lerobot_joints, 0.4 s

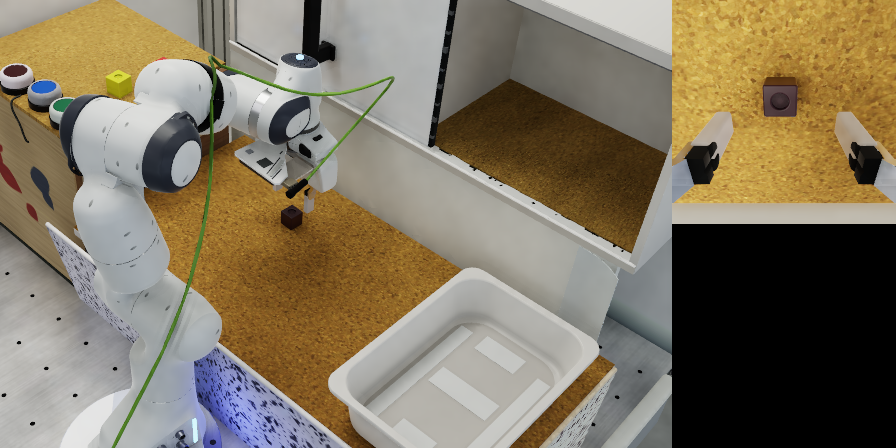R joints 1 -16 12 -140 4 125 57, 433 103 81, 0 1 -100, -4 -100 -1, 81. Camera -648 -904 1277, 59 48 -65, 67 -74 6
{"j1.pos": 1.2, "j2.pos": -15.9, "j3.pos": 11.6, "j4.pos": -140.3, "j5.pos": 4.4, "j6.pos": 124.6, "j7.pos": 57.4, "grip.pos": 100}

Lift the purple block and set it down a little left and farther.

{"j1.pos": 1.3, "j2.pos": -14.1, "j3.pos": 12.2, "j4.pos": -140.1, "j5.pos": 3.8, "j6.pos": 126.4, "j7.pos": 58.1, "grip.pos": 100}
